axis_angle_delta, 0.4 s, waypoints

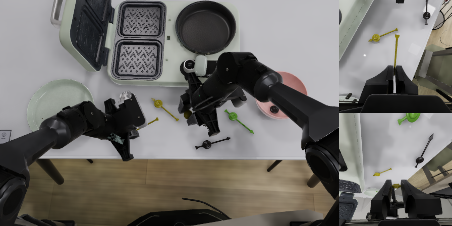R 279 -18 77, -13 42 -90, -93 -37 -4, 20. L 251 124 37, 14 -38 -92, -95 -32 -1, 2. Camera 2 -4 857, 34 4 -94, 0 -100 -4

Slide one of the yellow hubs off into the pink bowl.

right position: 1.6 -6.3 0.6; rotation: -0.42 -0.53 0.74 14.2; gripper: 0.9
left position: -0.1 6.9 0.7; rotation: 0.83 0.53 0.20 5.4; gripper: 0.0
